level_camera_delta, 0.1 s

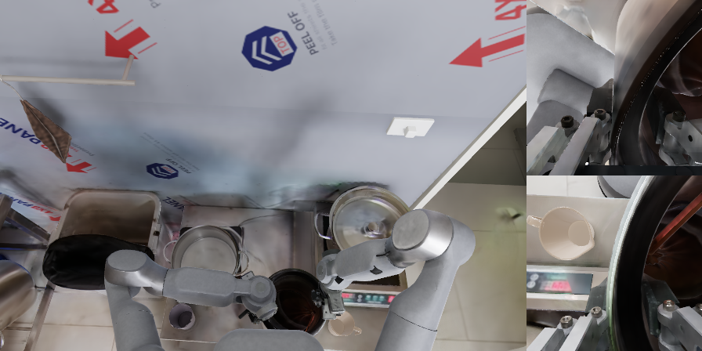R 215 1265 210, 2 99 -13, -100 1 -10, 24. L 17 1265 166, 6 100 -8, 87 -1 49, 25. Camera 1550, 1 87 50, 100 -1 0

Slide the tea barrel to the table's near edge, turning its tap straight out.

R496500506501500501476 L501500495499501500475
